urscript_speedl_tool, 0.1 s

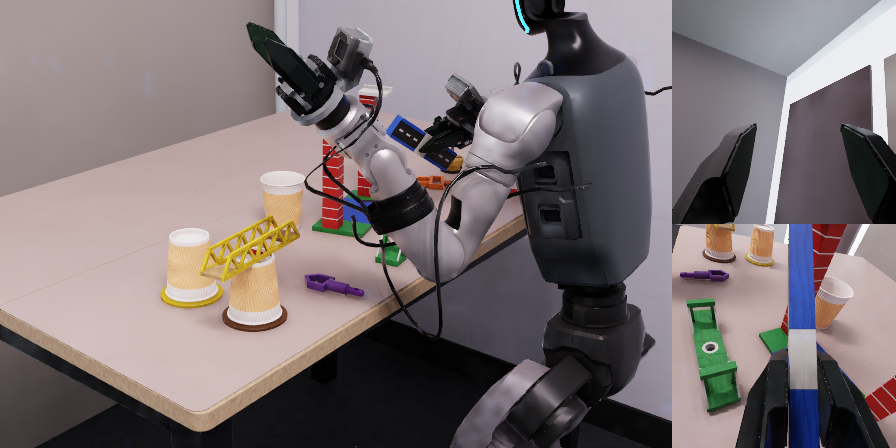R 141 441 1450, -83 27 -49, -55 -24 80, 13. L -77 192 1024, -59 -73 -34, -37 -12 92, 56. Camera 564, 0 37 93, 100 -1 0

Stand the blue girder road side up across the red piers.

speedl(in_tool([0.006, -0.008, 0.000, 0.00, 0.00, 0.00]), a=5) # right
rq_move(254) # right
speedl(in_tool([0.155, 0.131, -0.102, -0.91, 0.87, 0.11]), a=5) # left
rq_move(78) # left
